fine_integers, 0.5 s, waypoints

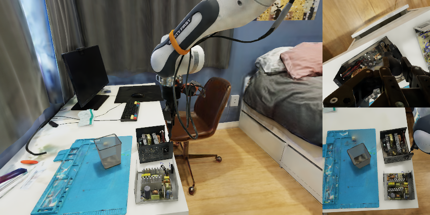R 590 140 169, -5 3 -100, -68 73 5, 21. Camera -1 456 535, 83 -38 -40, -43 -90 -2
59022,13998,16859,11476,-28899,-678,2064

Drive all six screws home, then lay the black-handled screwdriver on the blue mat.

59331,14197,16547,2486,-30938,-633,28
